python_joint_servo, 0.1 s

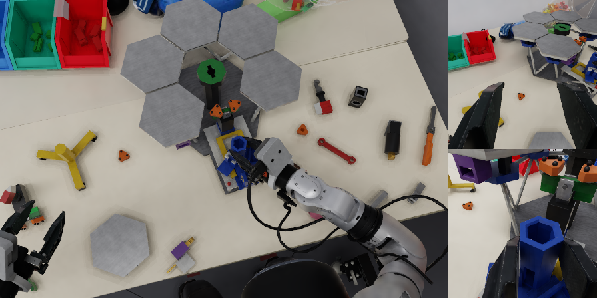R joints -31 -39 30 -19 48 29 -10, 342 -18 106, 76 60 -25, 62 -78 -1, 29. L joints -2 70 60 -5 -42 57 -71, 254 301 266, 82 -51 -26, -52 -85 1, 46. Camera 83 70 929, 30 -7 -95, -22 -98 0
right.servo_j([-0.539, -0.675, 0.528, -0.334, 0.844, 0.502, -0.177])
right.gripper.move(0.029)
left.servo_j([-0.033, 1.230, 1.046, -0.080, -0.737, 0.995, -1.234])
left.gripper.move(0.046)

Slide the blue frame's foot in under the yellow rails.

right.servo_j([-0.570, -0.661, 0.531, -0.285, 0.838, 0.496, -0.154])
right.gripper.move(0.025)
left.gripper.move(0.045)
